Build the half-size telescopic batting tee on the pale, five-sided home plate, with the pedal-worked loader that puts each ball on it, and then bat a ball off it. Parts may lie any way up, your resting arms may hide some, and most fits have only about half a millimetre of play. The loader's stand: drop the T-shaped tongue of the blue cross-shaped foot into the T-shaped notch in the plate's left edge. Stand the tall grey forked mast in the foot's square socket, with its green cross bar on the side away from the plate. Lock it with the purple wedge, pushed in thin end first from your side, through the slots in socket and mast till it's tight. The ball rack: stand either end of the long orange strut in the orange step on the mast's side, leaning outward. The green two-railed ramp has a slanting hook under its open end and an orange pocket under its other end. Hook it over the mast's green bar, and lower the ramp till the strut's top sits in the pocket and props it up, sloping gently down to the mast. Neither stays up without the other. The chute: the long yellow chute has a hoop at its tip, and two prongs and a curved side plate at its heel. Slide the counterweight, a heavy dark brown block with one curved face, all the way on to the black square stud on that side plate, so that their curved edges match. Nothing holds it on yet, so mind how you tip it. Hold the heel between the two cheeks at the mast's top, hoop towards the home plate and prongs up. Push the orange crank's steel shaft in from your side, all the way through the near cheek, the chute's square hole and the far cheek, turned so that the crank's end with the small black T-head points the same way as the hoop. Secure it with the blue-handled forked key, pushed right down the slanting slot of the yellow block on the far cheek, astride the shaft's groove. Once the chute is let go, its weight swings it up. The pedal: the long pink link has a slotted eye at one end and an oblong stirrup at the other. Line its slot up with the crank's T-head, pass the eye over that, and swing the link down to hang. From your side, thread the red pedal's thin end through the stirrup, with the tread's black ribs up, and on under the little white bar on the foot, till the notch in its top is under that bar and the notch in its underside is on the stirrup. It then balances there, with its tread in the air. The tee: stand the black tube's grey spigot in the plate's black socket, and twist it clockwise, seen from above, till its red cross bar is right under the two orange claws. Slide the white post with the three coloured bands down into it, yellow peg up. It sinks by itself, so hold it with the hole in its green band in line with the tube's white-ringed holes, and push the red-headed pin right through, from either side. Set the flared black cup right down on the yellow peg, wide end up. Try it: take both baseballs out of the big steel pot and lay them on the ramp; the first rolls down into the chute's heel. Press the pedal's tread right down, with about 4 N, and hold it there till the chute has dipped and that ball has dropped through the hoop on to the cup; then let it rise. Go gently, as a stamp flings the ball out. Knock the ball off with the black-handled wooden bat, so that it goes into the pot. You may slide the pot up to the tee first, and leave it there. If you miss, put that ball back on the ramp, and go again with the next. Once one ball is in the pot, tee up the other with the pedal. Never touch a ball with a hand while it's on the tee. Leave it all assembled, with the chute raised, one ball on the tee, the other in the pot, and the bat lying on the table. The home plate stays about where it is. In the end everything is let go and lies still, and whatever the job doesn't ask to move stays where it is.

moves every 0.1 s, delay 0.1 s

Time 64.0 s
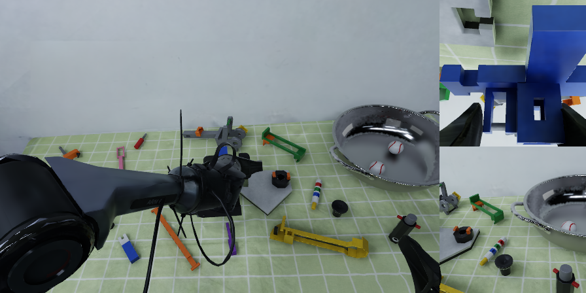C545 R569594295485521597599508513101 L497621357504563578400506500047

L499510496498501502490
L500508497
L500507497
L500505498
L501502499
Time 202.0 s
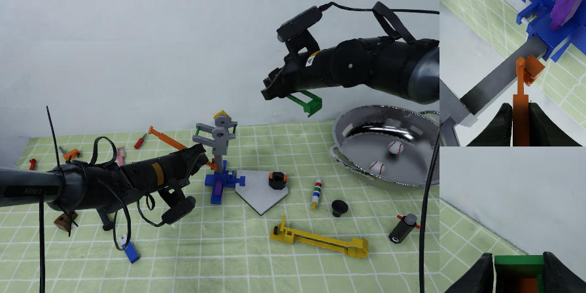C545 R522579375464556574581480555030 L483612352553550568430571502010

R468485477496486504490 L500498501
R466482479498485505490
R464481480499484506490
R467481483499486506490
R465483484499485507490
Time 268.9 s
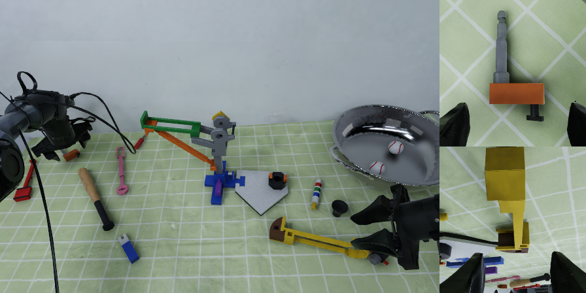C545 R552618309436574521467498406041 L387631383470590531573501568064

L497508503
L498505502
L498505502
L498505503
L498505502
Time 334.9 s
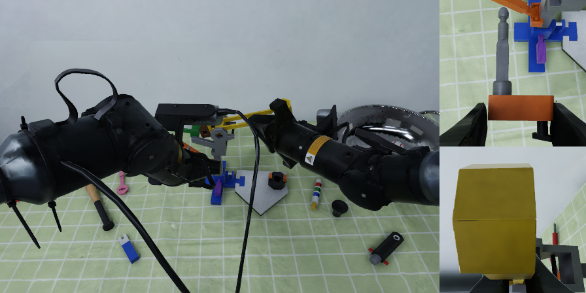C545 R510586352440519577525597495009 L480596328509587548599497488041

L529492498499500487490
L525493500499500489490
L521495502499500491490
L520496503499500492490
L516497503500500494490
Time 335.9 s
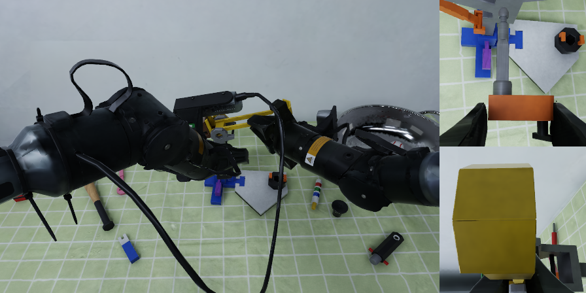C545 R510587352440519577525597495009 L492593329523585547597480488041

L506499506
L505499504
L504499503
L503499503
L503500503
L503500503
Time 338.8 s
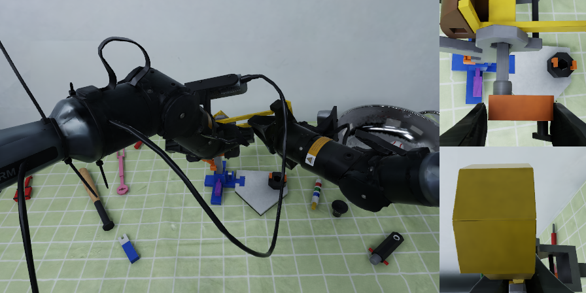C545 R510587352440519578525597495009 L495592338525584547597478488041

L499502500
L499502499
L498502499
L499501499
L499501499
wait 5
L499501501
L499501503
L499501505
L499502506
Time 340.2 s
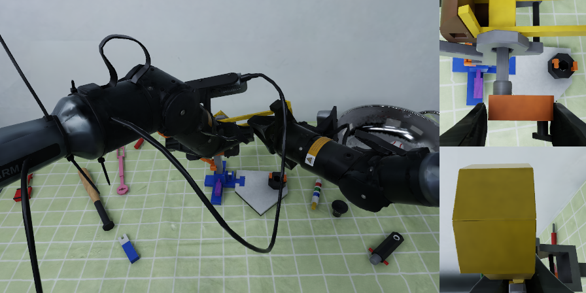C545 R510587352440519577525597495009 L495592339525585547597478488041

L500502506
L500501506
L500501507
L500502507
L500502507
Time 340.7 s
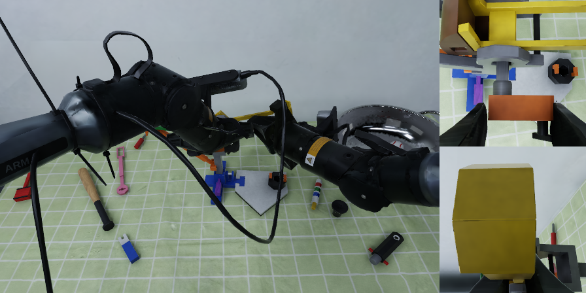C545 R510587352440520577525597495009 L495592341525585547597478488041

L500502507
L500502507
L500502506
L500502506
L500502507
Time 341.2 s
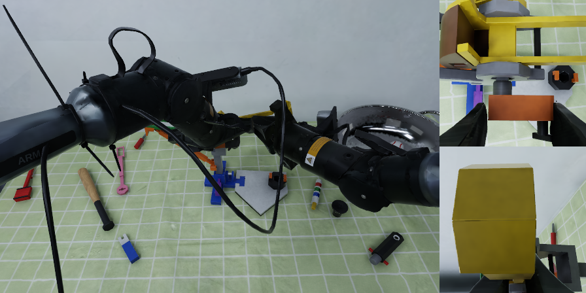C545 R510587352440520577525597495009 L496592344525585547597478488041

L500502507
L500502507
L499502506
L499502504
L499502503
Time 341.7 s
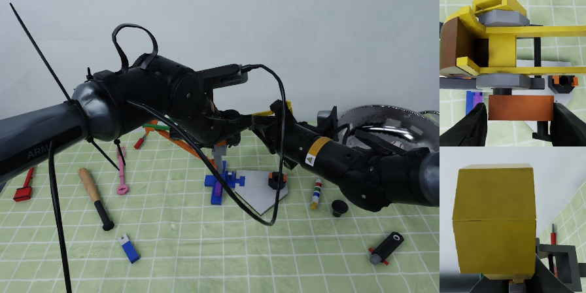C545 R511587352440520578525597495009 L496592345525585547597478488041

L499502503
L499502502
L499502502
L499502502
L499502502
L499502502
L499502502
L499502501
L500500500
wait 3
L500499500
L500498501
L500498501
L500498502
L500498502
L500498501
hold
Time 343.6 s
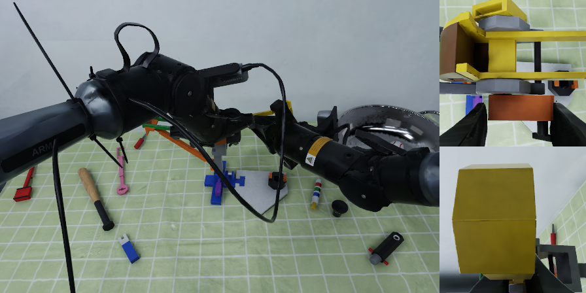C545 R511587352440520578525597495009 L496592346525585547597478489041

hold
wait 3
R500500500500500500514 L500498500
R500500500500500500513 L500497499
R500501500500500499509 L500497499
R503507500498501498500 L500497499
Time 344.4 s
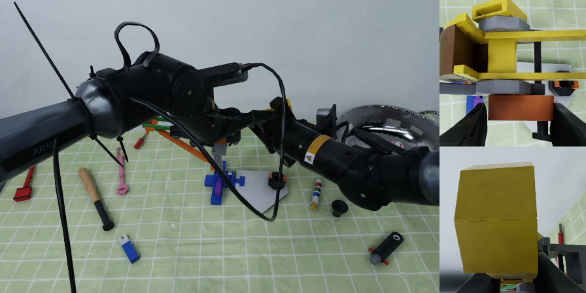C545 R510585352439517578523597496020 L496592346525585546597478489041

R503507500498501498500 L500497499
R503506500 L500497499
R502506500 L500497499
R502506500 L500498499
R502505500 L500498499
R502505500 L500498499
R502505500 L500498499
R502504500 L500498499
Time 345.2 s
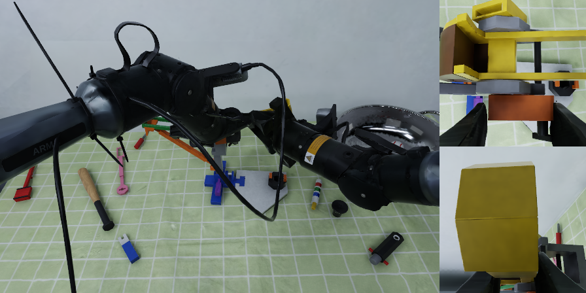C545 R510585352439518577524597496020 L496592346525585546597478489041

R501503500
R501503500
R501502500
R501502500
R500502500
R500502500
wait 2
R504500495
R508499490
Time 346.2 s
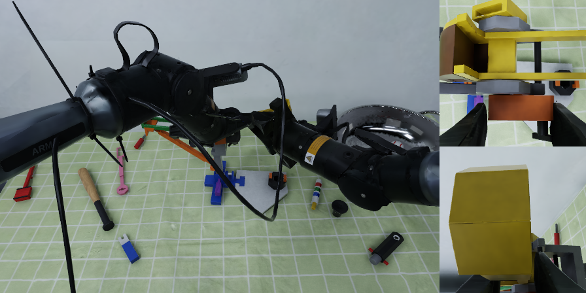C545 R510586352440519578524597496020 L496592346524585546597478489041

R515496480
R520492475
R523489472502500500500
R523488472
R521485478505500494500
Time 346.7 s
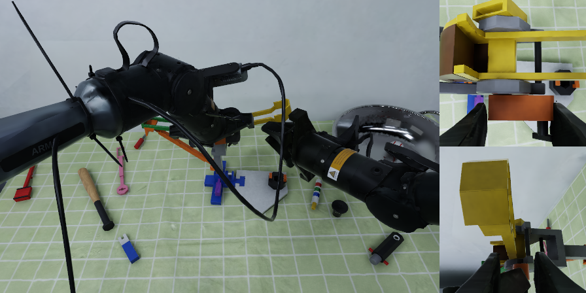C545 R517585343441521578525597494020 L496592346524585546597478489041

R519485483507500489500
R519484488510500483500
R520486490511501479500
R521487490511501477500
R522487489510501476500
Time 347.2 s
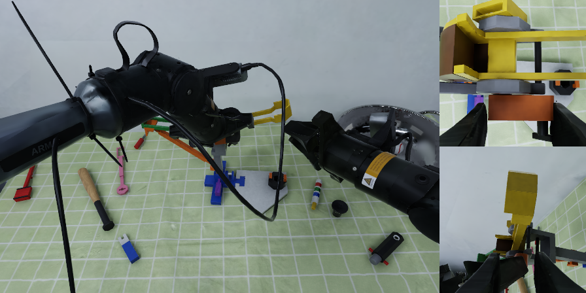C545 R525579336445522580543590505020 L496592346524585546597478489041

R523488488509501476500
R524488487509501476500
R525489485509501475500
R526490484509501475500
R526492482508500474500
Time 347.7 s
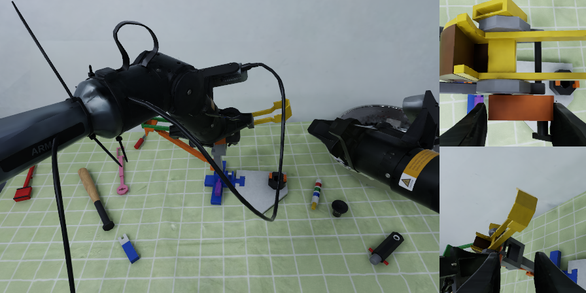C545 R534574330453528584570570516020 L496592346524585546597478489041

R526493481507500475500
R526494479506499475500
R526495478506499474500
R527497476506498473500
R525498476505497474500
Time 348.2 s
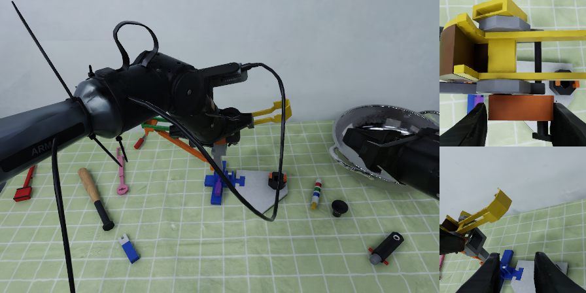C545 R545570321463534586589541522020 L496592346524585546597478489041

R517500482503497481500
R514501485502498485500
R513501487501498488500
R512500487501498488500
R510500489501498490500
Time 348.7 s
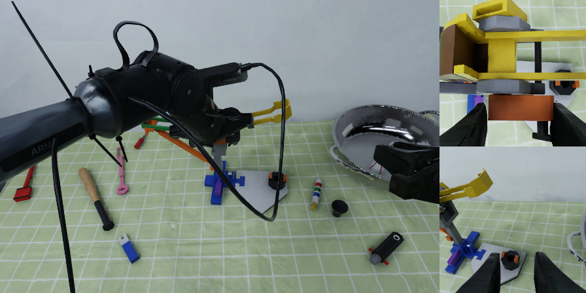C545 R551570313469539586595516527020 L496592346524585546597478489041

R508500491501499492500
R508499493501499494500
R507499493501500494500
R507500493501499493500
R507500493501500494500
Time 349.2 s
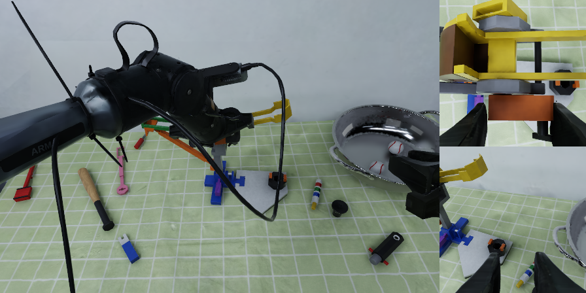C545 R555571310471542586595505530020 L496592346524585546597478489041

R505499495501499495500
R503499498501500497500
hold
hold
hold
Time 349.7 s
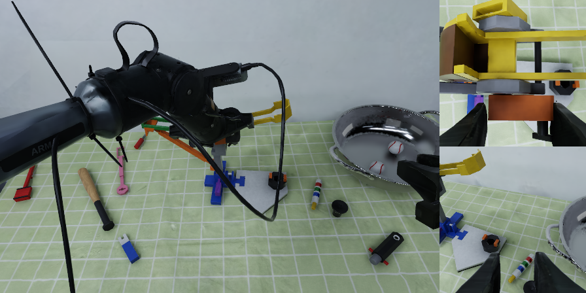C545 R556570308472542586595500531020 L496592346524585546597478489041

hold
hold
hold
hold
L501500500500500498490
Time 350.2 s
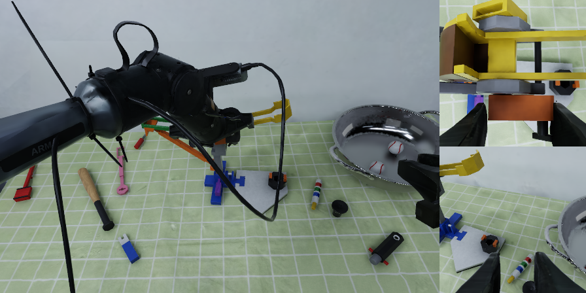C545 R556570308473542587595500530020 L496592346524585546597478489041

L501500500500500496490
L501500500499500493490
L500500501499500492490
L499500501498500490490
L500499501498500489490
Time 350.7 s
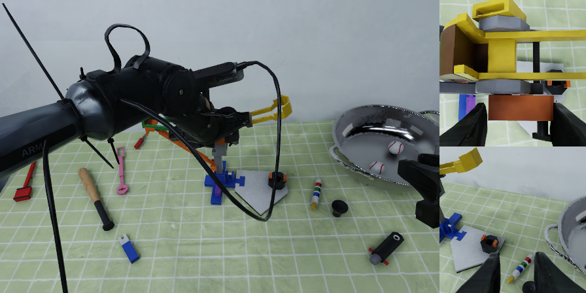C545 R556570308473542587595500530020 L496592346531584546595471489041

L500499501498500488490
L500499500498500487490
L500499500498500486490
L501499500498500486490
L501499500498500486490
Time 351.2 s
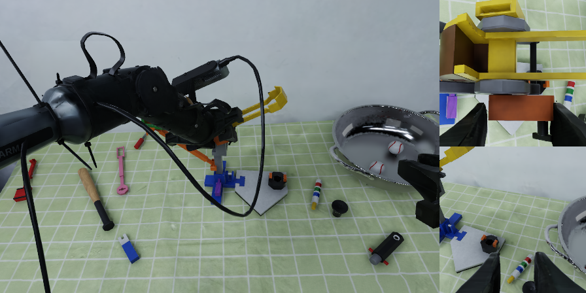C545 R556570308473542587595500530020 L496591346545578544589455490041

L501499500498500486490
L501499500498501486490
L501499500498501486490
L501499500498501486490
L501499499498501486490
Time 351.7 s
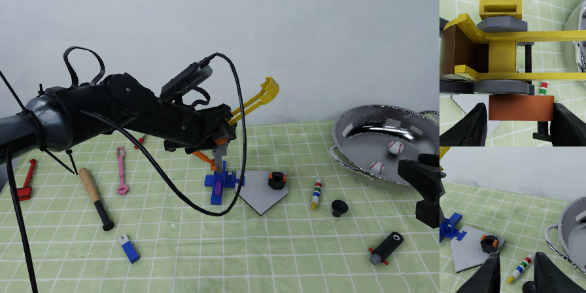C545 R556570308473542587595500530020 L496591346559569542578438491041

L502499499498501485490
L502499498497501485490
L502498497497502486490
L503498497497502486490
L504498497497503486490
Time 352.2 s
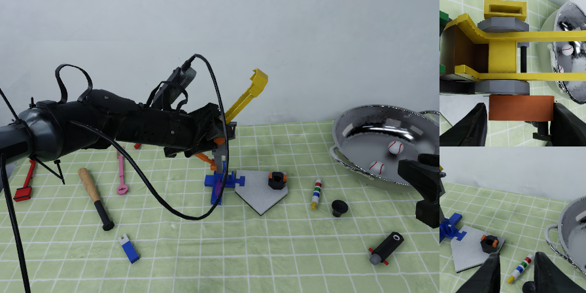C545 R556570308473542587595500530020 L495590347570558542566425493041

L504498498498503485490
L504498498498503486490
L504498498498502487490
L504498498498502489490
L504498497498503490490
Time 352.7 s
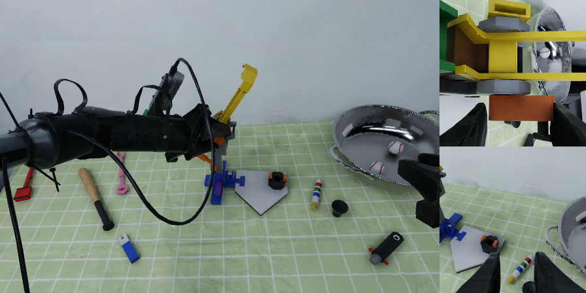C545 R556570308473542587595500530020 L495590347577548542555417494041

L504498497498503492490
L505498497498503494490
L505498497498503495490
L505498497499503496490
L505498497499503496490
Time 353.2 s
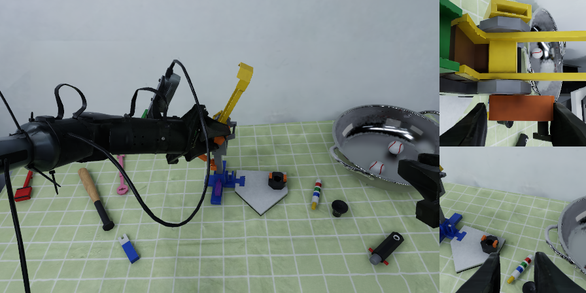C545 R556570308473542587595500530020 L495590347579544542551414495041

L504498498499502496490
L503498498499502497490
L503499498
L502499498
L502499499
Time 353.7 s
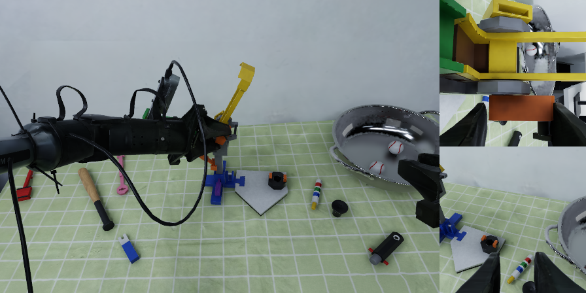C545 R556570308473542587595500530020 L495590347582542540547412495041

L502499499
L502499499
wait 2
L500499500500500500518
L500499500500500500518
L500499500500500500515
L498503500
L498504500
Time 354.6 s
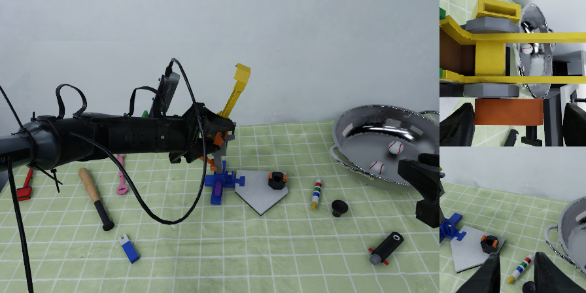C545 R556570308473542587595500530020 L496589346583541539546411494057

L498503500
L498503500
L498503500
L498503500
L499503500
L499503500
L499502500
hold
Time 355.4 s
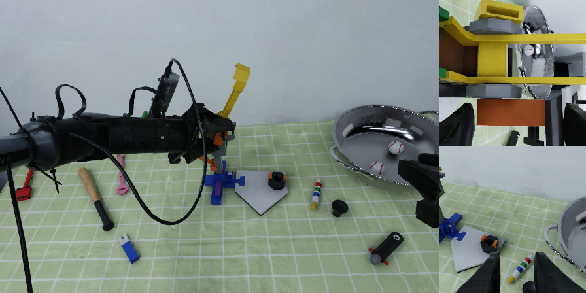C545 R556570308473542587595500530020 L496589347582541540547412495057

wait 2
L497499497
L493496494
L487492488
L481489483
L479488474
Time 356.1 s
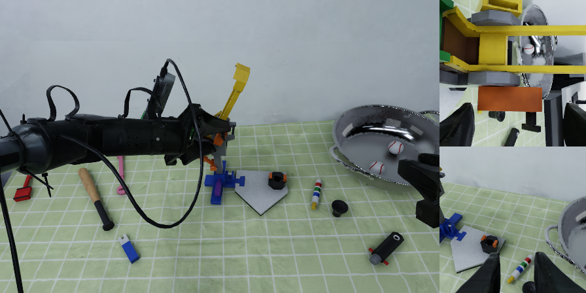C545 R556570308473542587595500530020 L493587344582541540547412495057

L479488466
L482489461
L483491459
L488494468
L489497468501503501500
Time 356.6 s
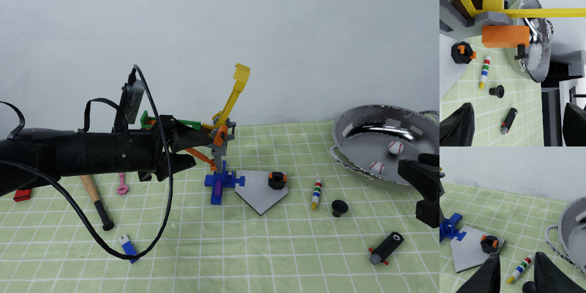C545 R556570308473542587595500530020 L486583332582541541547412495057

L488498466501504503500
L491506468503508508500
L496514473505511512500
L499522478507514515500
L499524480508516517500
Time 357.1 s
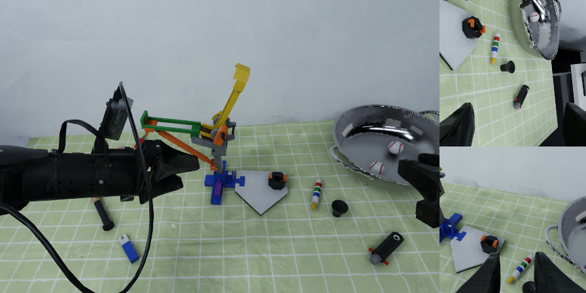C545 R556570308473542587595500530020 L482584319580547536554417488057

L499525481509518518500
L498525482509518518500
L497524483510519517490
L496524484509519517490
L494525485509519517495
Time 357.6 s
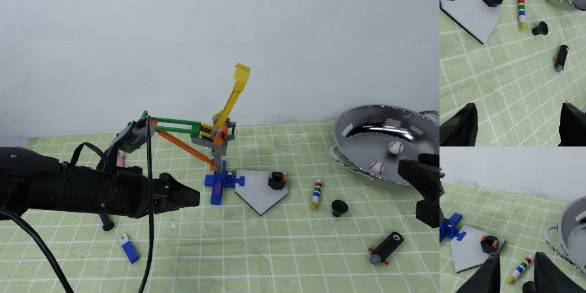C545 R556570308473542587595500530020 L481593312575561525566434465051

L493525486509518517500
L491525487509519517500
L490524488509519516500
L489523489509519516500
L489523489508519516500
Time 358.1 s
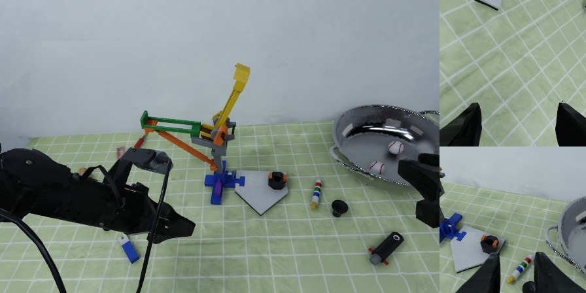C545 R556570308473542587595500530020 L478600306567573517567452442048

L488523490508519516500
L487522491508520516500
L486521492508520515500
L486520492508520515500
L486519493508521515500
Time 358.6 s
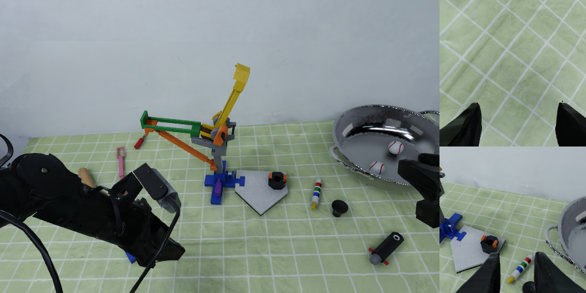C545 R556570308473542587595500530020 L473608301553584509554475420048

L485518494507521515500
L484517495507521514500
L484516496507521514500
L484515497507522514500
L484514498507522514500
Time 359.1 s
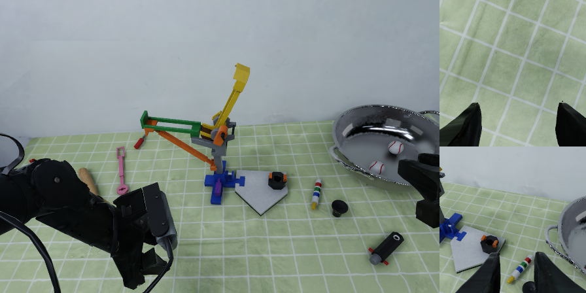C545 R556570308473542587595500530020 L468612299540591506535491407048

L484514499507522514500
L484513499506522513500
L484512500506522513500
L484511501506522514500
L484510502506522514500
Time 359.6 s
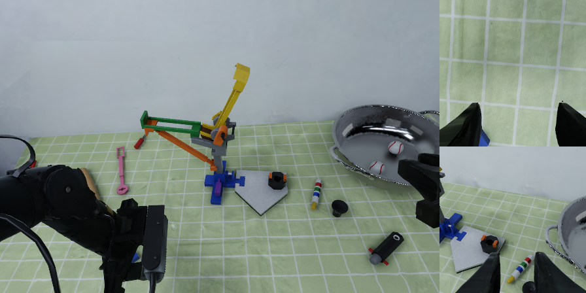C545 R556570308473542587595500530020 L462616298524597506503506400048

L484510502506522514500
L484509503505523513500
L485508504505523513500
L485507505505523513500
L485507506505523514500
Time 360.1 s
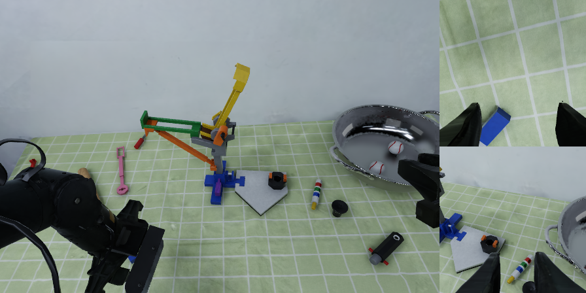C545 R556570308473542587595500530020 L456619300510599510472512405048

L486506507504523514500
L486505507504523514500
L487504508504523513500
L489503509504521512500
L491503507503516510500
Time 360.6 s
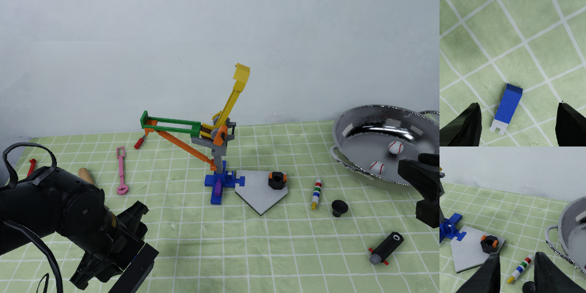C545 R556570308473542587595500530020 L451619302498599515445512417048

L492503506502515509500
L492503506502516510500
L493503506502516509500
L494503506502514509500
L495502505501512508500
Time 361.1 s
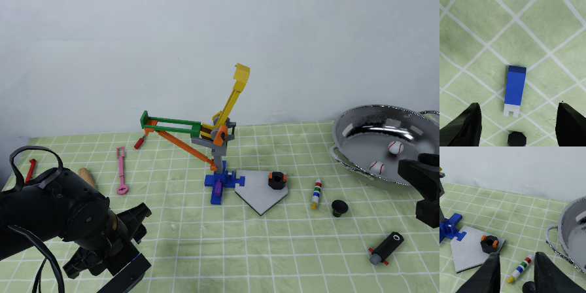C545 R556570308473542587595500530020 L448619305491597521428508431048

L496503504500509506500
L497503502500506504500
L498503501499503502500
L499503501
L499503501
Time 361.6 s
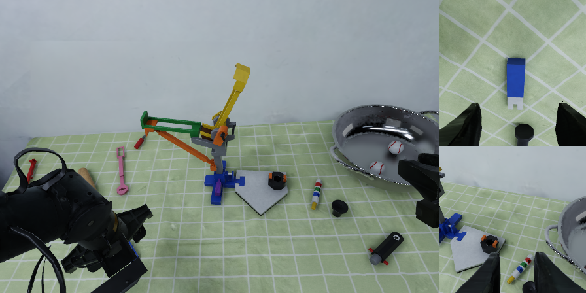C545 R556570308473542587595500530020 L447619306488596524422505438048

L499503501
L499502501
hold
hold
hold
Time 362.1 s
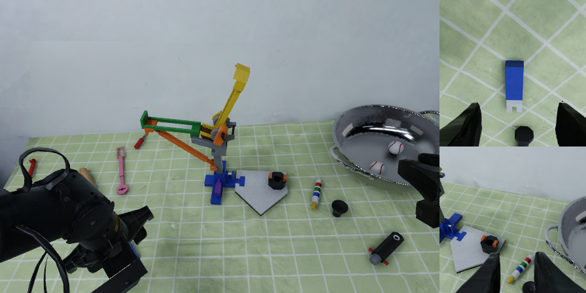C545 R556570308473542587595500530020 L447620306487597523421504439048

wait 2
L500507502500500501492
L501515503500500501492
L501523504500499501495
L500527503
L500525502
L500519501
